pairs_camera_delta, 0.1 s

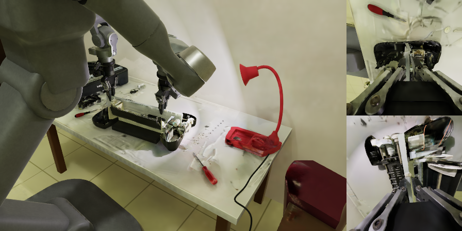R -48 -17 1217, -9 80 59, -50 48 -72, 16. L -298 -81 1334, -1 87 50, 51 -42 75, 16. Camera 716, 0 -85 -52

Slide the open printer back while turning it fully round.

R: position x=-9 y=+8 z=-7 rotation rx=-0.9 ry=+1.0 rz=+2.3 grip=-1 | L: position x=+6 y=-10 z=+15 rotation rx=+1.5 ry=+1.9 rz=+0.6 grip=-1
